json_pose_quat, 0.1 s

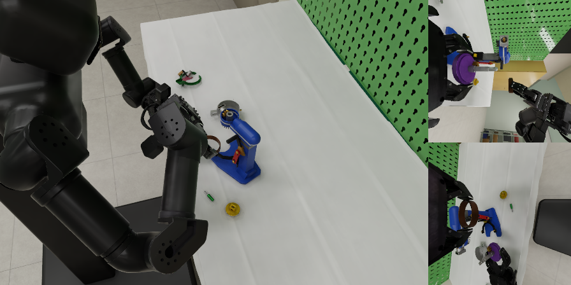R 370 -55 237, 49 9 -87, -18 98 0, 69. L 356 98 115, 55 -84 1, -84 -55 1, 72. Camera 242 -662 1050, 14 60 -79, 97 -23 0
{"right": {"position": [0.370, -0.055, 0.237], "rotation": [0.255, -0.090, 0.962, 0.024], "gripper": 0.069}, "left": {"position": [0.356, 0.098, 0.115], "rotation": [0.342, 0.620, -0.330, 0.624], "gripper": 0.072}}

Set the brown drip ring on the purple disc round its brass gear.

{"right": {"position": [0.365, -0.019, 0.232], "rotation": [0.253, -0.127, 0.958, 0.034], "gripper": 0.057}, "left": {"rotation": [0.342, 0.620, -0.330, 0.625], "gripper": 0.060}}
